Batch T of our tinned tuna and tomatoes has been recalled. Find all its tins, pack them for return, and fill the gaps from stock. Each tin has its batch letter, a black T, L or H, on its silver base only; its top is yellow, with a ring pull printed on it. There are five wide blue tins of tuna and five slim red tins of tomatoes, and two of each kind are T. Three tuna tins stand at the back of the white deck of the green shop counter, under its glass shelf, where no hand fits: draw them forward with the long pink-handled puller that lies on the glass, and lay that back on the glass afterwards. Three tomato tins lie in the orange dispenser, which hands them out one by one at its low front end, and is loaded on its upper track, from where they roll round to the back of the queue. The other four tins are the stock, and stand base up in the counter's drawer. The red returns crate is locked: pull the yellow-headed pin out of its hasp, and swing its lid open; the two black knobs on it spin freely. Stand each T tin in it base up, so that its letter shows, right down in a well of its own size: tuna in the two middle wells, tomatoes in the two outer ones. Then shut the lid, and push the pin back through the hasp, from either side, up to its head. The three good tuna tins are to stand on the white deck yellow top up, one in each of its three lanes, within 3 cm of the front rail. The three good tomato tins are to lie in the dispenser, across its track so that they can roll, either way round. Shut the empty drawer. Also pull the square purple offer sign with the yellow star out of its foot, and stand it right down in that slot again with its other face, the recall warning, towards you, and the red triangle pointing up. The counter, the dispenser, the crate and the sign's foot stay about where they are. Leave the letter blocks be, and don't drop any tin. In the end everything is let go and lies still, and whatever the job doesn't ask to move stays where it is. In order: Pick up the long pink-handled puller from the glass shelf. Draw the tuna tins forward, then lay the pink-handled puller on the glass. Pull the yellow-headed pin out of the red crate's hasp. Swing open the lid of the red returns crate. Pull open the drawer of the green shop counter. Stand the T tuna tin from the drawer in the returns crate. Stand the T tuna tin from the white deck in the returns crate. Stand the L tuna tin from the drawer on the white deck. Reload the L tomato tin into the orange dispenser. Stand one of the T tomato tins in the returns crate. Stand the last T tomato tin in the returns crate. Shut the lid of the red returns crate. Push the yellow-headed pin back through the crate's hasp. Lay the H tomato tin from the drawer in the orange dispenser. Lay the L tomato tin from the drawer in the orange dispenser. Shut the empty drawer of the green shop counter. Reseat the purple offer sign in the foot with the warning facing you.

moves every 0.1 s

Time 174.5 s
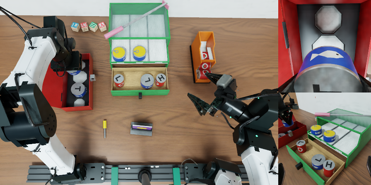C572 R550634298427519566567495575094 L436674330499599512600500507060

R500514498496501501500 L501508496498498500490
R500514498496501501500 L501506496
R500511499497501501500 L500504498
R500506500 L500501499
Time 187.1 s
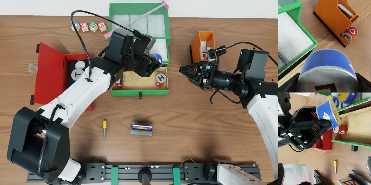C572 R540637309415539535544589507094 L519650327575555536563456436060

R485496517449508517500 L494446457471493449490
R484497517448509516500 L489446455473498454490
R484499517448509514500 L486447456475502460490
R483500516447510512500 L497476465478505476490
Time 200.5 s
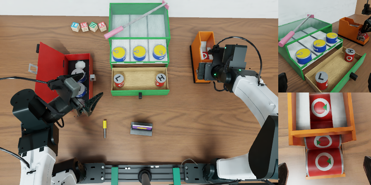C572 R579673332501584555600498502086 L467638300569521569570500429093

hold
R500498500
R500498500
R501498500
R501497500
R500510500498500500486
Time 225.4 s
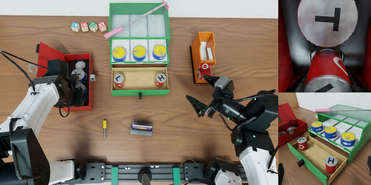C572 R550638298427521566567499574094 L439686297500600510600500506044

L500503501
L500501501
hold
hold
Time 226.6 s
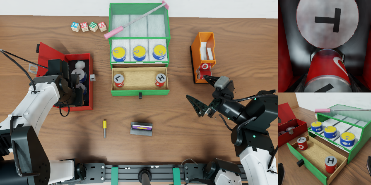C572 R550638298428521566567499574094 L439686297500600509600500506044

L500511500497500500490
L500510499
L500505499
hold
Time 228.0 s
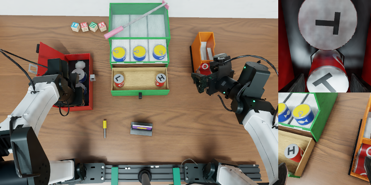C572 R564655321461559570591514539087 L439683297499599512600500506053

R555549546473537479500 L503441493519504501500
R553538538478534478500 L513449505529508492500
R551525532483531477500 L522461515535513484500
R532516516492519486500 L533470511536521478540
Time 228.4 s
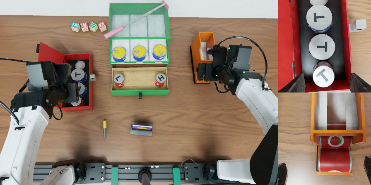C572 R577670331494582556600501508087 L441663304506586550600494498063

R514515503497509495500 L543475501533527477540
R504510497499504499500 L549471495534532480520
R501510495 L551466490536535483500
R501508496 L549465482536537487500
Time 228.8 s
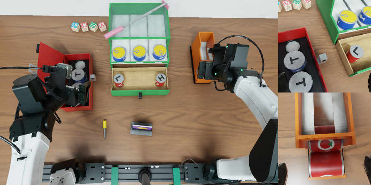C572 R578671332499583556600499504087 L451649308535554577593488466093

R501507496 L548466476536538491500
R501508497 L542471472532535495500
R501506497 L536476470528531498500
R501504499 L529494476513523496500
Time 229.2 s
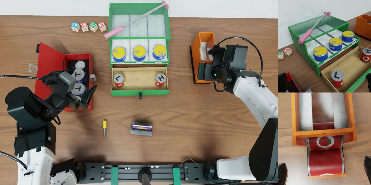C572 R579673331500583555600498503087 L461635303560522577578507438093

L525511482498516493500
L517518488493510493500
L511516491494506495500
L509514491494504496500
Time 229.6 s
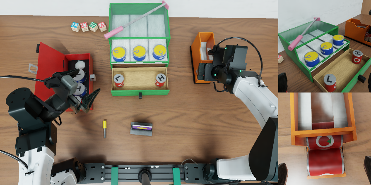C572 R579673331500583555600498502087 L464635302566520573573506432093

L508513492495504496500
L508513492495504496500
L507513492495503496500
L506510494496503497500
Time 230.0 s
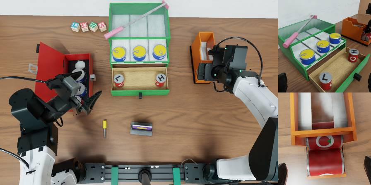C572 R579673331500583555600498502087 L465637301568521571572503431093

L503506497497502498500
L502503498
L501502499
L500502499
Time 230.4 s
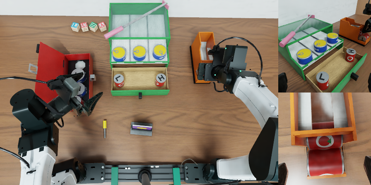C572 R579673331500583555600498502087 L466638300569521569571501429093

hold
hold
hold
hold
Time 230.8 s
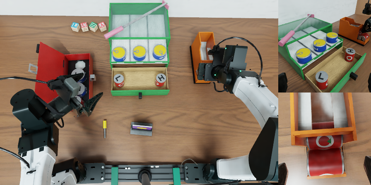C572 R579673331500583555600498502087 L466638300569521569571500429093

R500513499497500501485
R501526499495500501485
R501532499493500501493
R501530498494500501500
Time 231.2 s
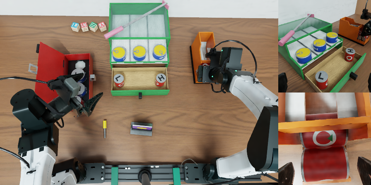C572 R579681331500586550600499502073 L466639300569521569571500429093

R501521500496500501500
R500517500497500501500
R500510500
R500504500
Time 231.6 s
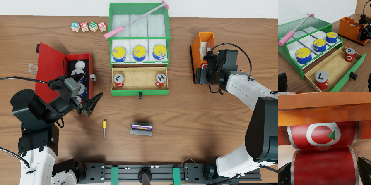C572 R579687331499588547600499502073 L466639300569521569571500429093

hold
hold
hold
R500499501500500501460 L510487511500503507500
R499499501500500500460 L520473521500507514500
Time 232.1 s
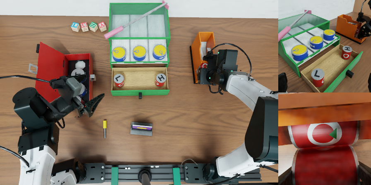C572 R579687331499588547600500503054 L469639300572526565568495427093

R500499501500500500460 L535458531503514522500
R500499501500500500460 L544454536505519527500
R500499501500500500460 L552462531506524531500
L555469527507527533500
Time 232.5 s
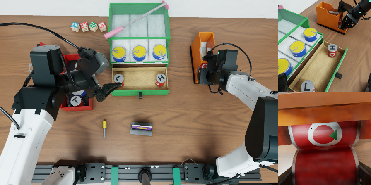C572 R579687331499588547600500503054 L487630306577550539546498411093

R500481500504500500490 L555476518510530533500
R499462500507500499490 L554481513511533532500
R498443499511499499490 L542483507514530528500
R498428500516499499490 L531482507517527524500
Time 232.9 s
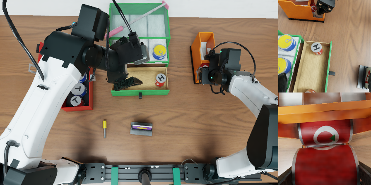C572 R578679329499587550600500503054 L505626306568573511510505401093

R476425506515495509490 L518491505512516513500
R452430506510491519490 L513500505505507503500
R432437502505487528490 L506504504
R419435499504484533490 L505502503
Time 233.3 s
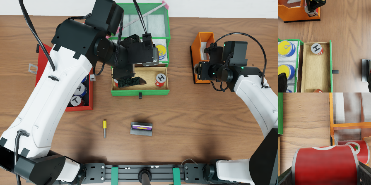C572 R566666328482585550598516509054 L508625306564577508501510401093

R416443491498485536490 L505501502
R416451487493485537490 L504501502
R418449480490485537490 L504501502
R421446476488485537490 L504501502
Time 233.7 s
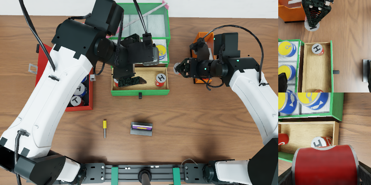C572 R543655322449578535586548517054 L508625307564576509500511401093

R424442472485485536490 L504501501
R426440469483485536490 L503501501
R437441471485487532490
R447444472486488528490
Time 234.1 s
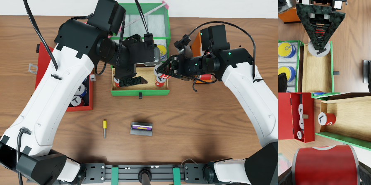C572 R523643313424564514565574515054 L509626307564576508500511401093

R467465480490492520490
R481485488494495514490
R490492493497497509490
R493495493498497506490
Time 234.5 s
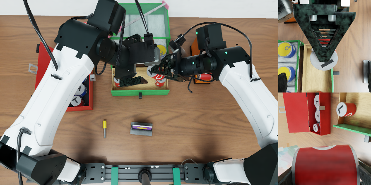C572 R518639310418556508557581511054 L509626307564576508500510401093

R494494494499497505490
R494494495499497505490
R495494495499497504490
R495494495500497504490
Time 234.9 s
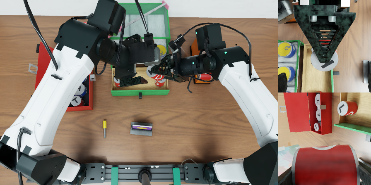C572 R517639310417555507556582510054 L509626307564576508500510401093

R496494495500498504490
R496495496500498503490
R498496497
R499497499
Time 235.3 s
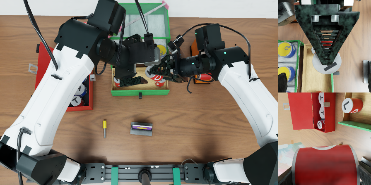C572 R516638309415553505553584510054 L509626307564576508500510401093

hold
hold
hold
L505510503501500501473
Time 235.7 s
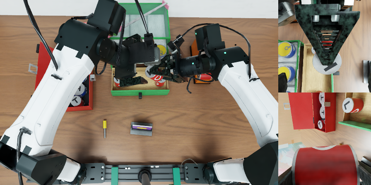C572 R516638309415553505553584510054 L510625308565576509500511401086

L510522506501499503473
L512532503498499504487
L510540500495498506500
L507537501496497506500
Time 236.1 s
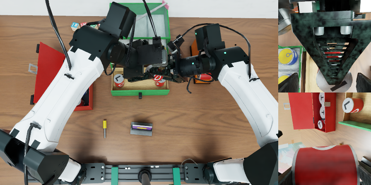C572 R516638309415553505553584510054 L516631310565575510499514401067

L504533501497497506500
L502523497496498503500
L501515494495499501500
L499511493495500501500
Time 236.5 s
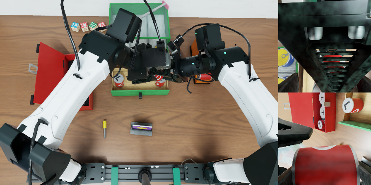C572 R516638309415553505553584511054 L518635310564576510500513401067

L499509494496500501500
L498509495496500501500
L498509495496500501500
L498509495497500501500
L498509495497500501500
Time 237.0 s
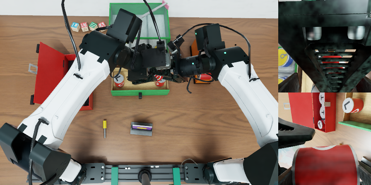C572 R516638309415553505553584511054 L518636310564576509500512401067

L498508495
L499504497
L499501498
hold
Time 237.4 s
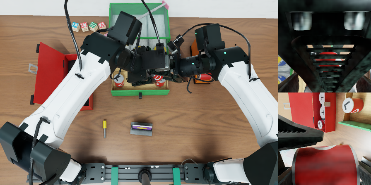C572 R516638309415553505553584511054 L517638309563577507500510400067

hold
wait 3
L500498500500500500460
L500498500500500500460
L500498500500500499460
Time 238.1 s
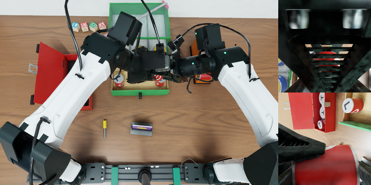C572 R516638309415553505553584511054 L517638308563577507500509400043

L500498500501500499460
L500498500501500500460
L500498500500500500460
hold
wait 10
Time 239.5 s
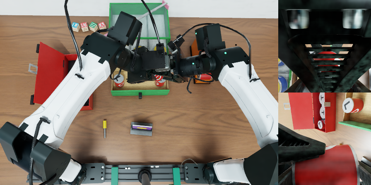C572 R516638309415553505553584511054 L517638308563577507500509400043

hold
hold
R500500500501500500521
R500500500501500500521
R500501500500500500518
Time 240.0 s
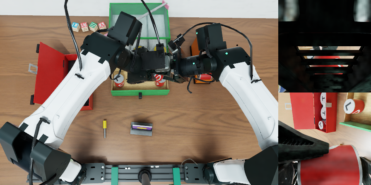C572 R516636309415552506553584512074 L517638308563577506500508400043

R500504501 L501499503
R517496498505501499500 L484497504506501498490
R534487494512502499500 L467495505511502497490
R544486495529502499500 L450517515503492503490
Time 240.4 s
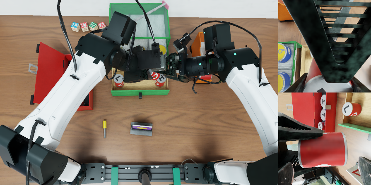C572 R522633309415552513553582520074 L512638310564576510502512401043

R544493496543501500500 L441538524493482508490
R539507491545500497520 L440541538488471510490
R538516485541501494520 L437537548487463511490
R536520482539502491509 L431536549486458512490
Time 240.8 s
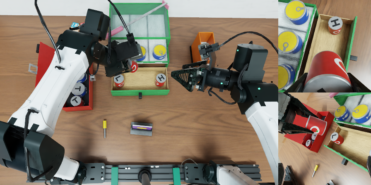C572 R534629308417540539556562556094 L496646320555581518524505403043

R536519481540502489500 L427532549487455512490
R533522479539503486500 L424530545488454511490
R531524479538504484500 L421531540489453511490
R528522481533505484500 L419532535489452511490
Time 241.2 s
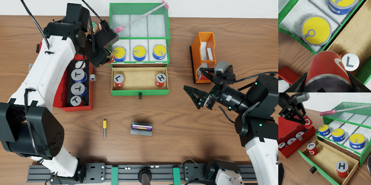C572 R547631301426523563566511574094 L471656335533590527569497427044

R528519483529505484500 L416531533490452511490
R512522490511501492500 L414531527490451511490
R496527495496497501500 L412531520490451511490
R493526498490497504500 L414523514492455512490
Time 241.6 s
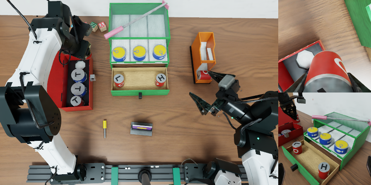C572 R551632298429517568567489573094 L446665344512595528595498468044

R495524499489498504500 L416515511494459513490
R497520498491499504500 L457516504495476507490
R498519498491500504500 L496522498495490501490
R498518498491500504500 L509521495496498499490
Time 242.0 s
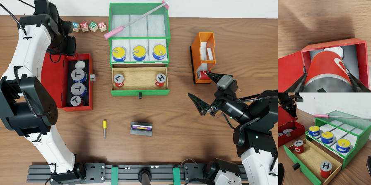C572 R551634298428518567567491574094 L433668346500596527600502492044

R498518498491500503500 L510519495496500500490
R499514499493500503500 L504519492495500500490
R499509499496500502500 L500518492495499501490
R500505500 L500517492495500501490
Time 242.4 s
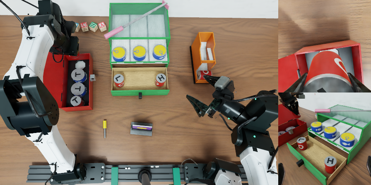C572 R550638298428521566567498574094 L435668346501596527600501492044

L500517492495500501490
L500514493496500501490
L499510496497500501490
L499504499
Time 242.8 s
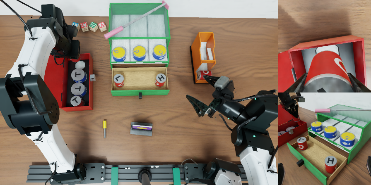C572 R550638298428521566567498574094 L435672344502597523600500492044

hold
hold
hold
hold
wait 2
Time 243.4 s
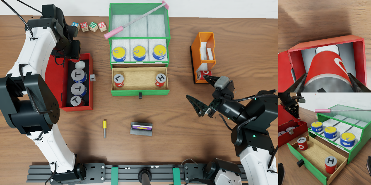C572 R550638298427520566567498574094 L435673344501597522600501492044

L499512500499500500490
L499526500497500499490
L500534498494500499490
L500537494492500499490
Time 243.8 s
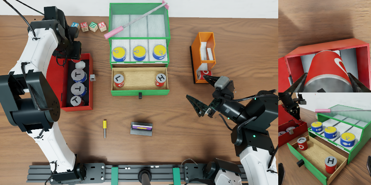C572 R550638298427520566567498574094 L435676346501597523600501492044

L500537495493500499490
L500542495492500499490
L500542494491500499490
L501542492490500499490
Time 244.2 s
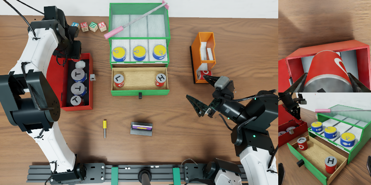C572 R550638298427520566567498574094 L435676347501597524600501492044

L501542491490500499490
L501542490490500499490
L501542490490500499490
L501542490490500499490
L501542490490500499490
L501542490490500499490
L501542490490500499490
L501542490490500499490
L501542490490500499490
L501542490490500499490
L501542490490500499490
L500500500500500500490
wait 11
L501488491499500500490
L503475481498500500490
L502487486497500500490
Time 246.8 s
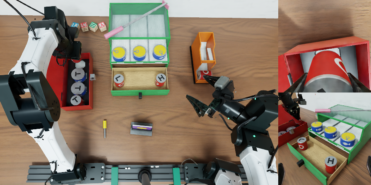C572 R550638298427520566567498574094 L435676344501598520600501491044

L501498497499500500490
L500497504
L499497502
L500500500500500500490
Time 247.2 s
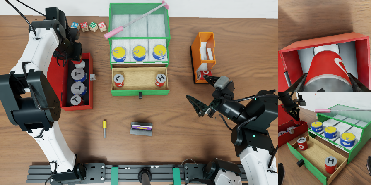C572 R550638298427520566567498574094 L435677344501598519600501491044

L500502499499500500490
L500505498
L500506498498500499490
L500502498
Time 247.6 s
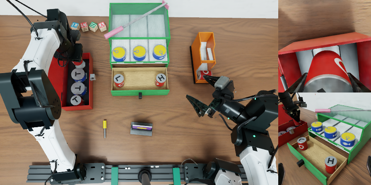C572 R550638298427520566567498574094 L435680344501598517600500491044

hold
L500496499
L499494499
L500494499
L499494499
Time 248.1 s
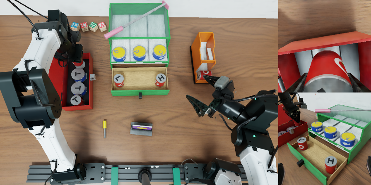C572 R550638298427520566567498574094 L436680344501599516600500491044

L499494500
L499494500
L499494501
L499494501
L498494501
L499494501
L500495502
L499488512505500501490
L497482521509500501490
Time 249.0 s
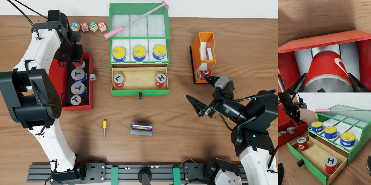C572 R550638298427520566567498574094 L435680344501599517600500491043

L497490514506500501490
L499502502501500500490
L500506497
L500505498
L500505497
L500505498
L501505498
L501505498
L501505497
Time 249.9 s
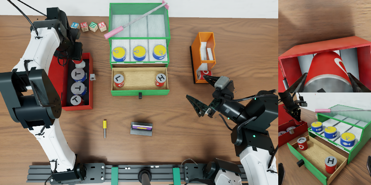C572 R550638298427520566567498574094 L435679346501598519600501491043

L500504498
L500503499
hold
hold
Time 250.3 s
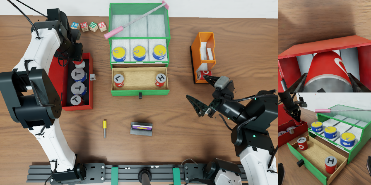C572 R550638298427520566567498574094 L435680345501598519600500491043

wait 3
L500510499498500500490
L500520499496500500490
L500524498495500500490
L500529498494500499490
